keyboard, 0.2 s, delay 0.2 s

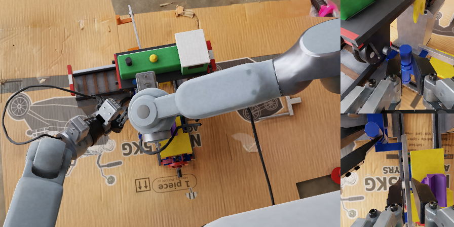R -47 1041 281, -4 98 22, 99 0 17, 13. L -93 1035 330, 63 46 63, 70 3 -72, 14. Camera 1206, 0 96 27, 100 0 0

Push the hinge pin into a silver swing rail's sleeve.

L> r4 w2 z12
